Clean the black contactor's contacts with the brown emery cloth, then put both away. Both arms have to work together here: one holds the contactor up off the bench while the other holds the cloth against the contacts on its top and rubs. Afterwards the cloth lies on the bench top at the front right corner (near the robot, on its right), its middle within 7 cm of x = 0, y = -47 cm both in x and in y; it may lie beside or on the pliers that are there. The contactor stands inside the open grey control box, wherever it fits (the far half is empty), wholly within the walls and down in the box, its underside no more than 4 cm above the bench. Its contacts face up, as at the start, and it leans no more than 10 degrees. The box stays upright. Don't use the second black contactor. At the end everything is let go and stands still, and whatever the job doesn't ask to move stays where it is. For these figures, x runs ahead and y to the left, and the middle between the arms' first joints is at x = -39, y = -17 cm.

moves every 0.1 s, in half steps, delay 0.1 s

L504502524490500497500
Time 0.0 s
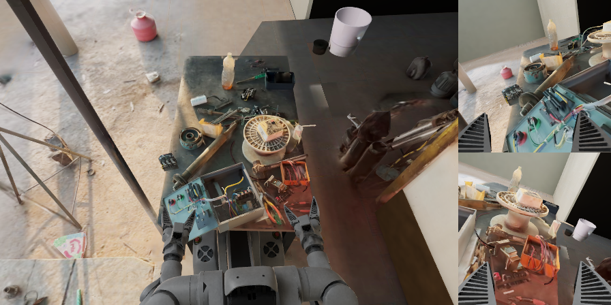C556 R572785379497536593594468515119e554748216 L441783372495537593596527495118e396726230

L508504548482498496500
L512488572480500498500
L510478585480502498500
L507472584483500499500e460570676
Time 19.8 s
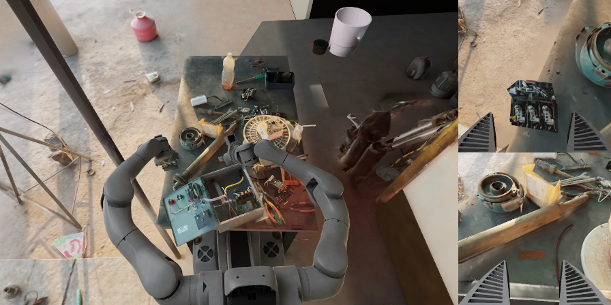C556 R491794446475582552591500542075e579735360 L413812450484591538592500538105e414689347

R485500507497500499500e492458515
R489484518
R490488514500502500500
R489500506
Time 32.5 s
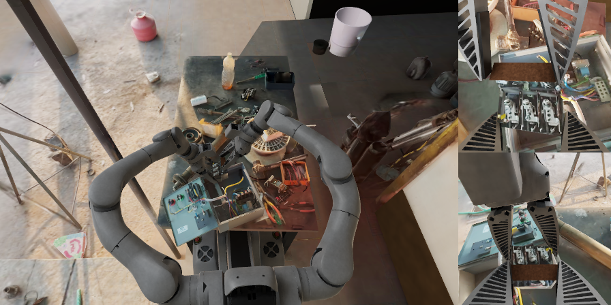C556 R487768419442580485492513599065e583702364 L479785415540591507517500402087e411673338

R501506502 L502506493
R502506499 L502504493
R501504497 L503504495
L501504496e494508502
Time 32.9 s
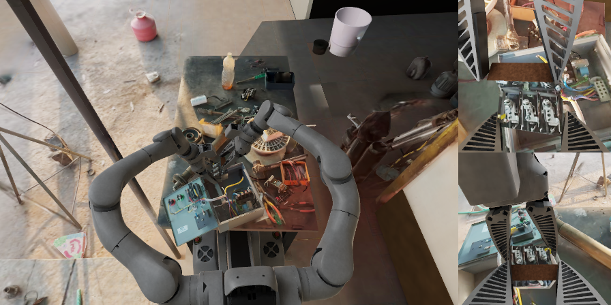C556 R487768419442580485492513599065e583702364 L479786415540591507517500401087e411673338

Le494508500
L499502496
hold
hold
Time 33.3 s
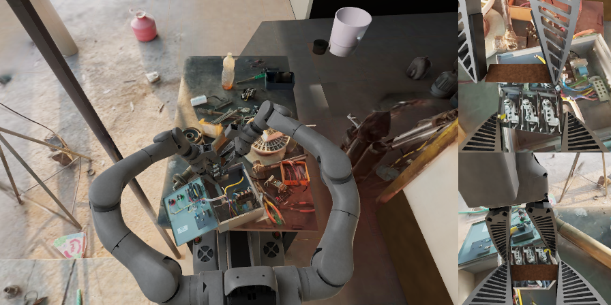C556 R487768419442580485492513599065e583702364 L479786414540591506516500401087e411674338

hold
hold
hold
hold
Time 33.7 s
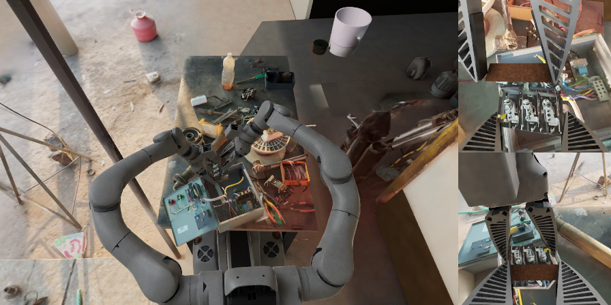C556 R487768419442580485492513599065e583702364 L479786414540591506516500401087e410674338

hold
R489504499
R478508497501498502500
R464514493
R456518494
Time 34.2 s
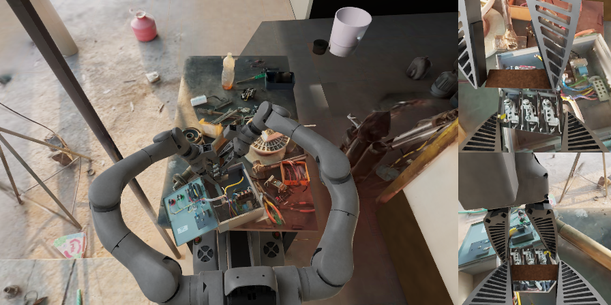C556 R484770418442580485491512599065e582703364 L479786414540591506516500401087e410674338

R466520494
R482520496
R491516499
R493510498
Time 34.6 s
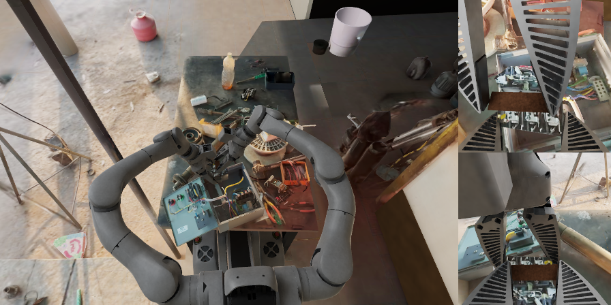C556 R480774418442580485491513599065e579705365 L479786414540591506516500401087e410674338

R494508508
R495506516
R497506522e472500503
R497508522e468500505
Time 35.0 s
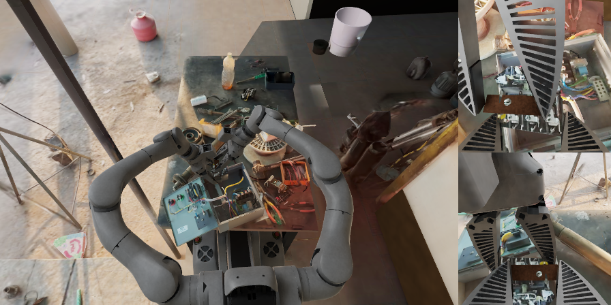C556 R479775420441579484491513599065e576706365 L479786414540591506516500401087e410674338

R496504527
R495502523
R499504503
R501502485
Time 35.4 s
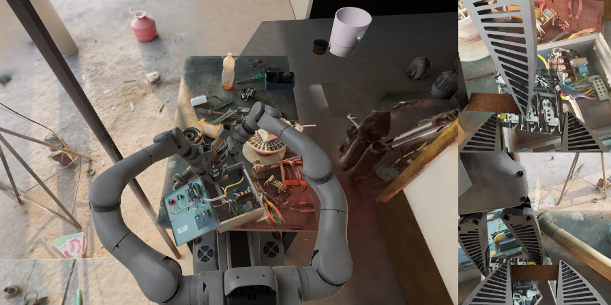C556 R479775424441579484491512599065e572707366 L478786414540591506516500401087e410674338

R505498477
R505494477
R505494477
R506494479
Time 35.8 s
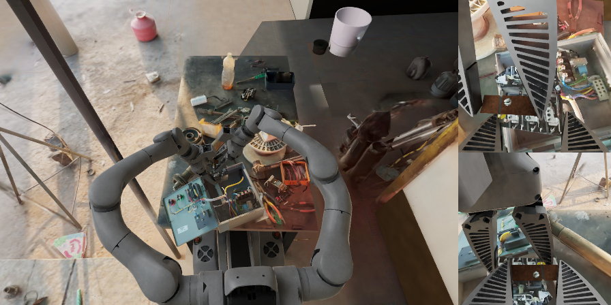C556 R479776419441579484491512599065e576705365 L479786414540591506516499401087e410674338

R503498497
R500500513
R497502522
R495506523
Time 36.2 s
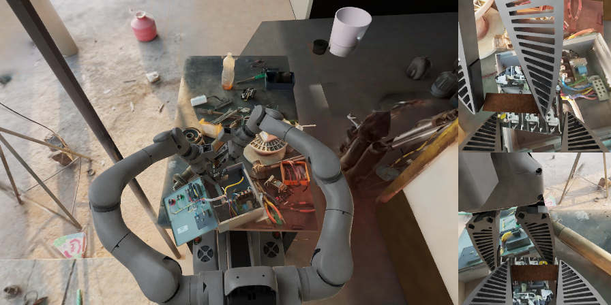C556 R480775421441579485491513599065e576705365 L479786414540591506516499401087e410674338

R495508523
R496508520
R499506503
R501502485
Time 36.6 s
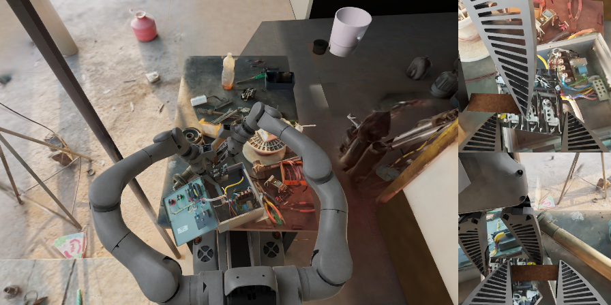C556 R479775424441579485491512599065e572706366 L479786414540591506516500401087e410674338

R505498477e530474496
R505494477e530472496
R505492477
R505494477
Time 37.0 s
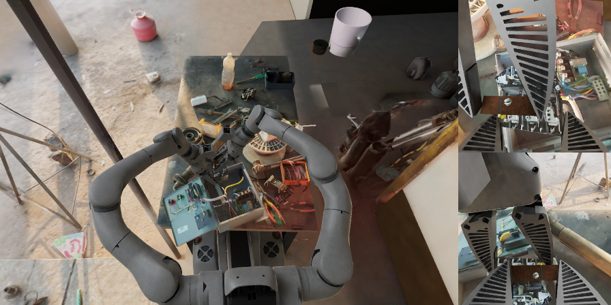C556 R479775419441579484490513599065e576704365 L479786414540591506516499401086e410674338

R505500496
R503504516
R499506523
R497510522
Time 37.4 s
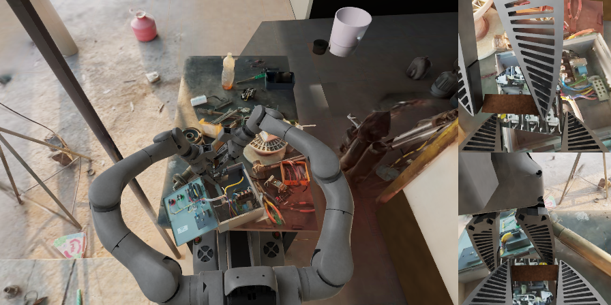C556 R479775421441579485491512599065e576704365 L479786414540591506516499401086e410674338

R497510522
R499510522
R501506502
R501502485
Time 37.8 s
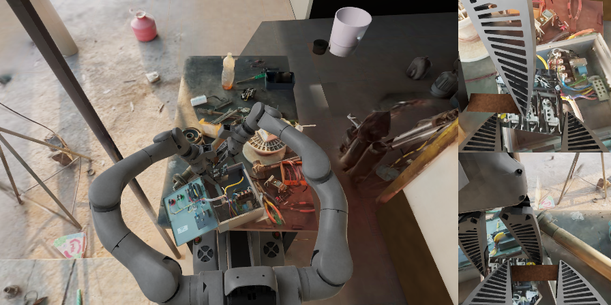C556 R479776424441579484491512599065e572705366 L479786414540591506516499401086e410674338

R504498480
R504496482
R504496486
R503496490
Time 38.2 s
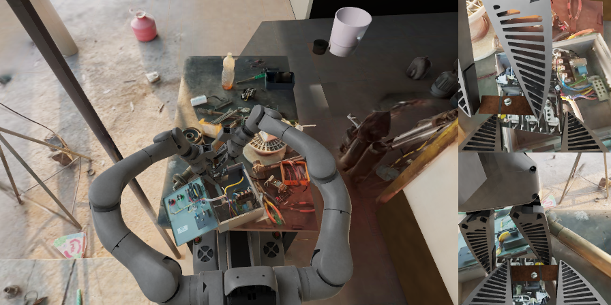C556 R479776420441579484491512599065e576704365 L479786414540591506516499401086e410674338

R504496492
R501496491
R501496489
R502496489e511482496
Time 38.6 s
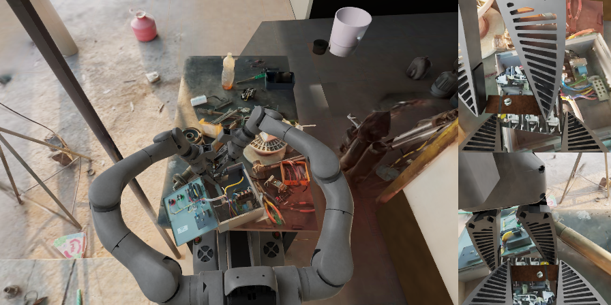C556 R479776418441579484491512599065e578703365 L479786414540591506516499401086e410674338

R502496493e506484498
R502496499
hold
hold
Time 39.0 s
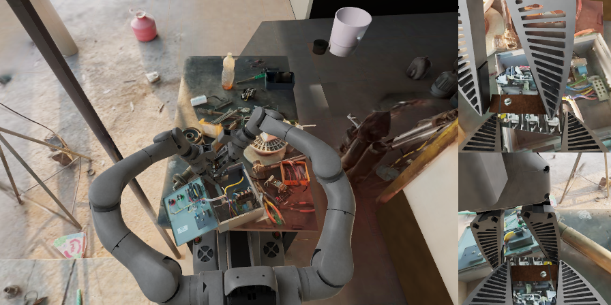C556 R480775418441579485491513599065e578701365 L479786414540591506516499401086e410674338

R499502509
R498504518
R497508522
R499512523
R499512522
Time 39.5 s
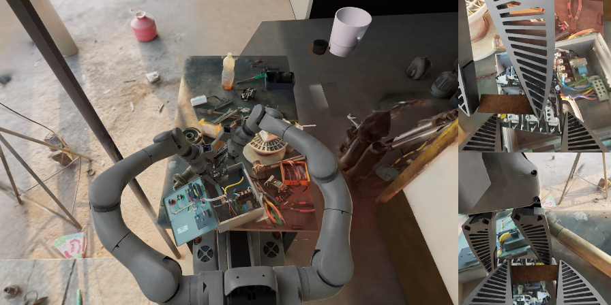C556 R479775422441579485491512599065e575703365 L479786414540591506516499401086e410674338

R498512520
R499506503
R501502485
R505498477
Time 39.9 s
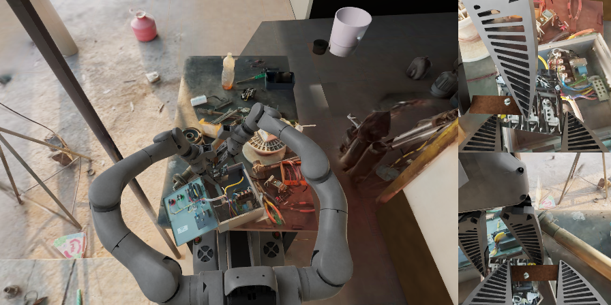C556 R479776423441579484491512599065e573704366 L479786414540591506516499401086e410674338

R507496477
R507496477
R506494479
R503498497
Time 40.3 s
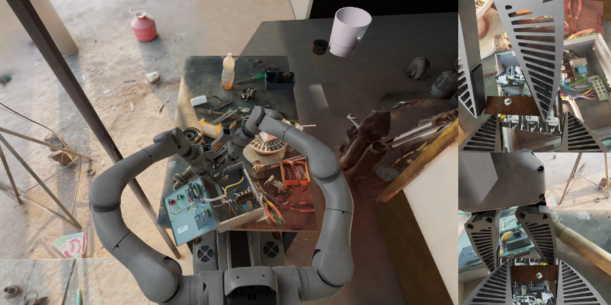C556 R479776418441579484490513599065e577702365 L479786414540591506516499401086e410674338

R501504515
R499506523
R499510522
R497510522
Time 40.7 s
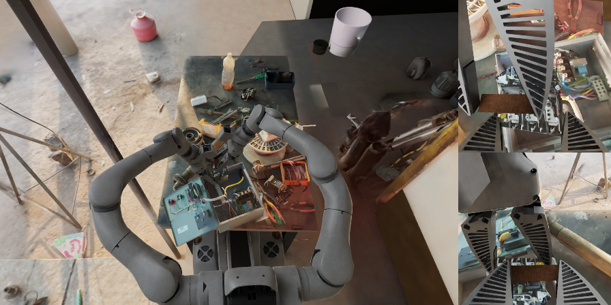C556 R479775422441579485491512599065e575703365 L479786414540591506516499401086e410674338

R497510522
R499506503
R501502483
R505498477
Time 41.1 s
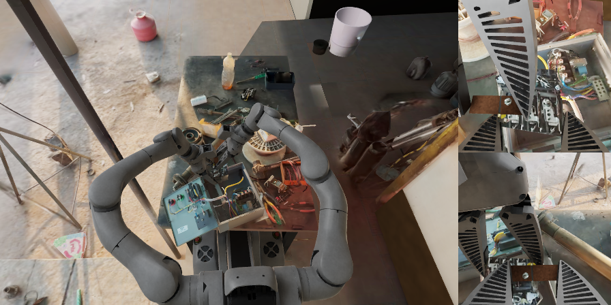C556 R479776423441579485491512599065e573704366 L479786414540591506516499401086e410674338

R507496477
R507496477
R505494477e525476494
R503500497e504488499
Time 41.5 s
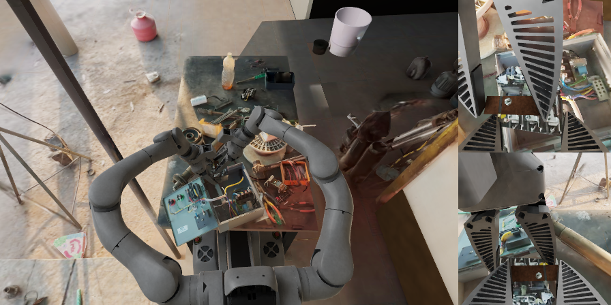C556 R479776418441579484491513599065e577702365 L479786414540591506516499401086e410674338

R501502515
R497506522
R499510522
R499510522
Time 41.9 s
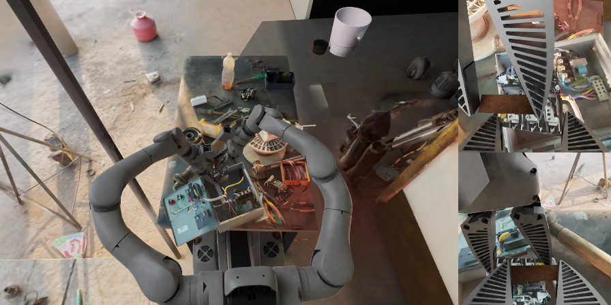C556 R479775422441579485491512599065e575702365 L479786414540591506516499401086e410674338

R499510522
R499508503
R501504485
R505498477
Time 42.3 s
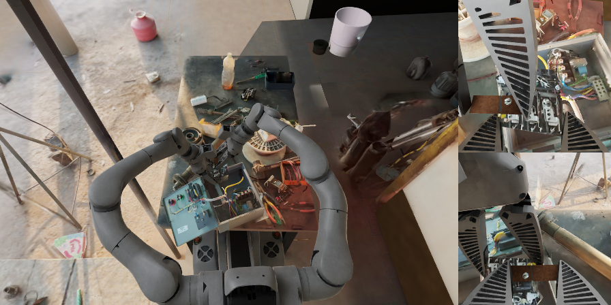C556 R479777423441579485491512599065e573703366 L479786414540591506516499401086e410674338

R506494475
R506496475
R506496479
R503500497
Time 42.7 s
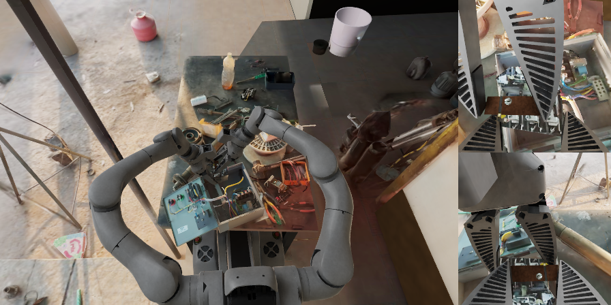C556 R479776418441579484491512599065e577701365 L479786414540591506516499401086e410674338

R503504514
R499506523
R499510523
R499512522
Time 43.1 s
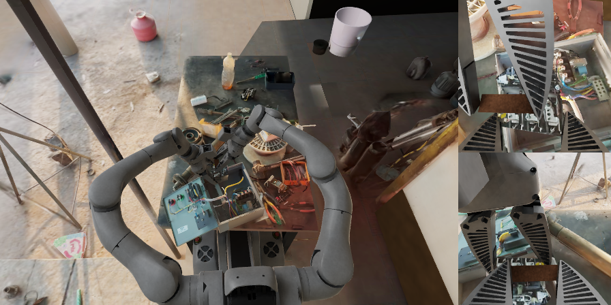C556 R479776422441579485491512599065e575702365 L479786414540591506516499401086e410674338

R498512520
R499506503
R501502485
R504498480
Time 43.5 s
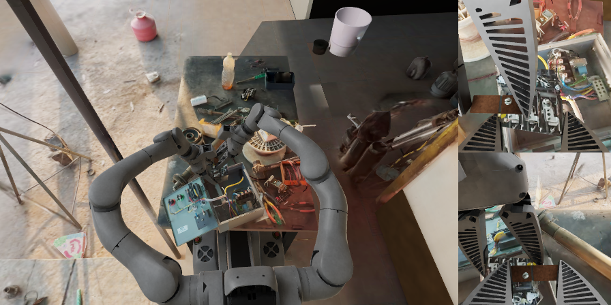C556 R479777423441579485491512599065e573704366 L479786414540591506516499401086e410674338

R504496482
R505498484
R503498490
R504498492
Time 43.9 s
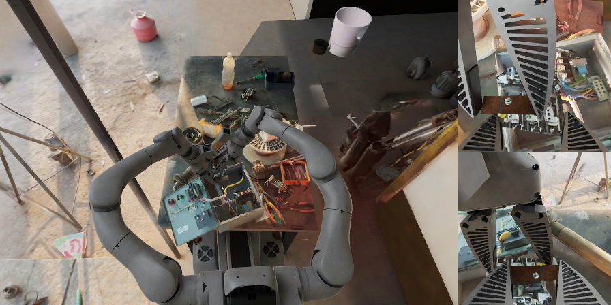C556 R479776420441579484491512599065e576701365 L479786414540591506516499401086e410674338

R503498490
R504498488
R504498488
R503498495
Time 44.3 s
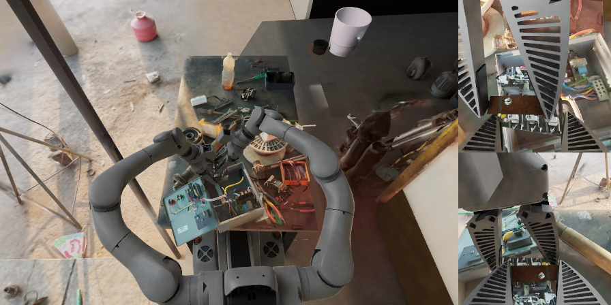C556 R479776418441579484491512599065e578700365 L479786414540591506516499401086e410674338

hold
hold
hold
R511482501
R517464501
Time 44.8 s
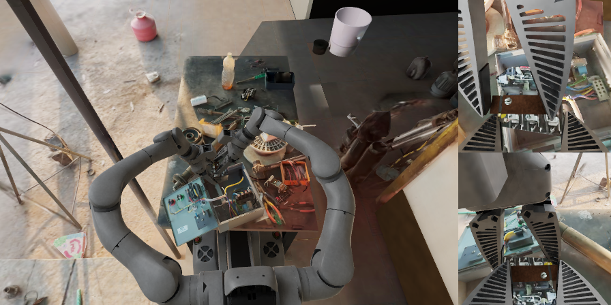C556 R480775418441579485491513599065e580699364 L479786414540591506516499401086e410674338

R543468496
R563480491
R547490495
R547492495 L503502501499492498490
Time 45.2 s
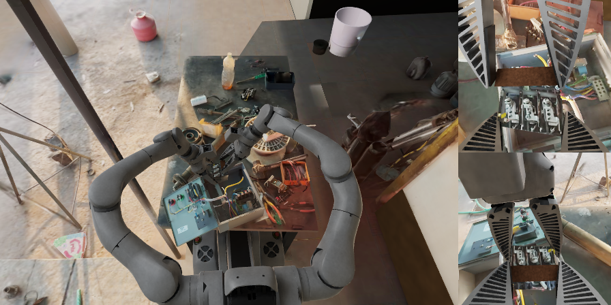C556 R489770416441579485492513599065e587696362 L479786414540591506516499401086e410674338

R562498490 L504502501499486498490
R569498491 L504506494497486499490
R568502488 L506506494497480499490
R569506481502498499500 L509506495497474499490
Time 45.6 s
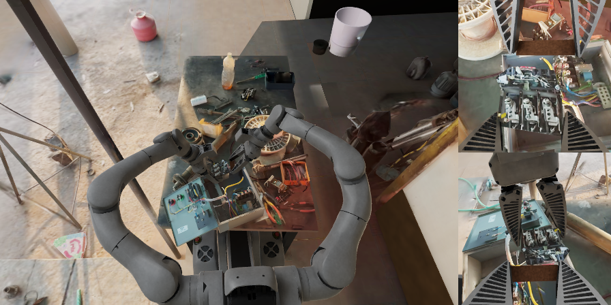C556 R501771414441579484491513599065e597695358 L480785416541590512528500404086e409674337

R566506482 L506510492496476501490
R563510479504498501500 L506512492496476501490
R565516474504496501500 L508510491496474499490
R559516476504496501500 L507512489496476499490
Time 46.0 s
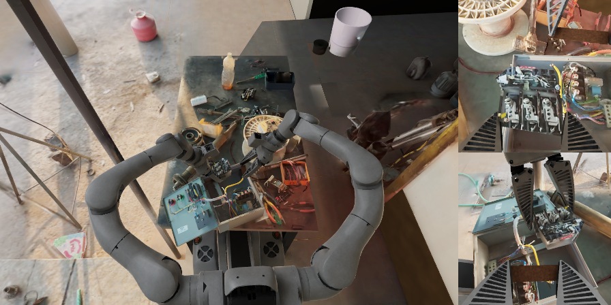C556 R514774409442580485490511599065e607695352 L482786416539590518545498411086e408675336

R559516474504496501500e550518462 L506512492498474501490e487520500
R562518471504496501500e551522457 L508512491498474501490e487522500
R556516471503496503500 L504518486496476499490
R556520471 L504518488496476499490
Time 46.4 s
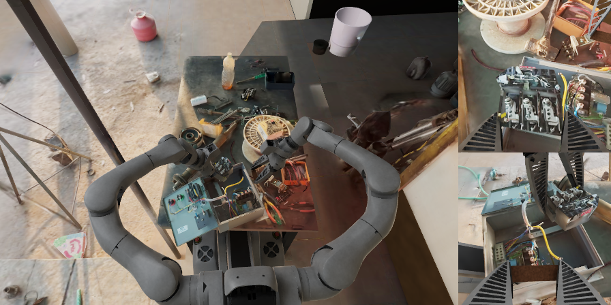C556 R526777404442580485487509599065e617698345 L484787416536590525561498421086e406677336

R562522471504496501500 L508510491496474499490
R556518473504496501500 L506510492496476501490
R556516473504496501500 L509508495498476501490
R560520471 L515508495499476498490
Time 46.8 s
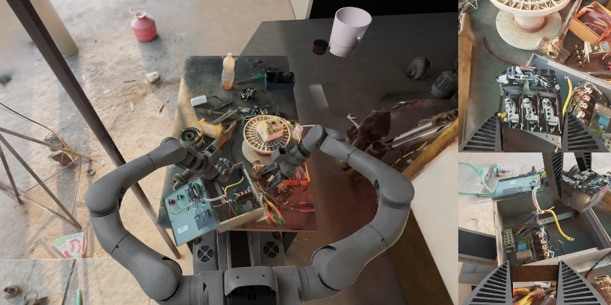C556 R537782398442580486485507599065e624701336 L485787416531590530575496434086e406678337

R556518473503496501500 L513510494499478498490
R556518473505496503500 L513510494497476499490
R561520469505496503500 L513508496497474499490
R557518470 L513508496500478500490
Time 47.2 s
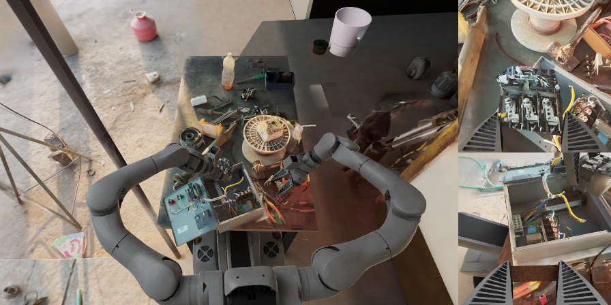C556 R549786392442580486482504598065e630705327 L487788416526590535586494450086e407679337

R556518473504496501500e519508456 L513506496500476500490e503512508
R560522471504496501500e516508454 L515506495497474499490e506510511
R555510481507496502500 L516512492497478497490
R552524480506496500500 L515512493499476498490
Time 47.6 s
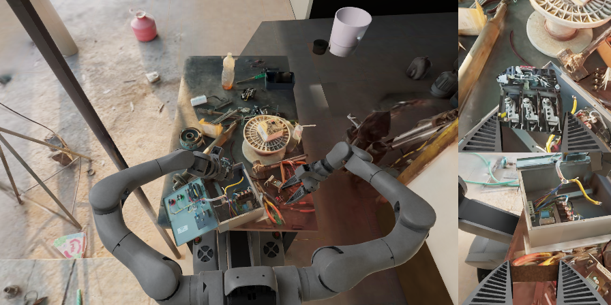C556 R561791386442580486480502598065e634708318 L489788417520590539594493466086e409679339

R550540473 L514510491497474499490
R544540473503498501500 L514510491497476499490e527480512
R536548475 L515510493497476499490e534474514
R533562474e503502484 L517498501502474499490
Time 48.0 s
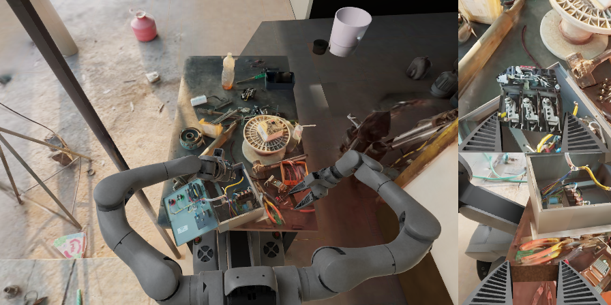C556 R569798382442580487478499598065e635712312 L490791416513590541599492486086e412679342

R526556476e502494493 L515498501502478499490
R516540497 L515508493497478499490
R511552494 L516508492497474499490e546476516
R513560481 L516508492497476499490e549468515
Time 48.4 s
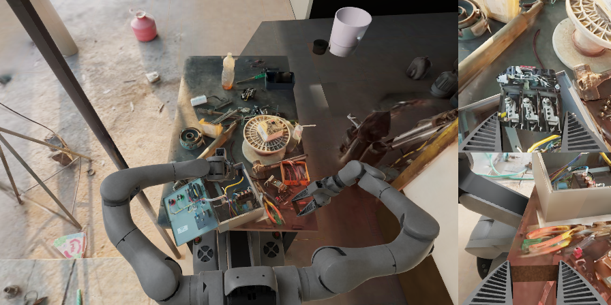C556 R573810378441580488479499598065e635712311 L492791416506591542599491505086e418676344

R512556479 L517498501502478499490
R509548484e497490516 L515500501502480499490
R509542484e498488518 L513506496500482500490e540484512
R504520499 L513506494497486499490e538480506
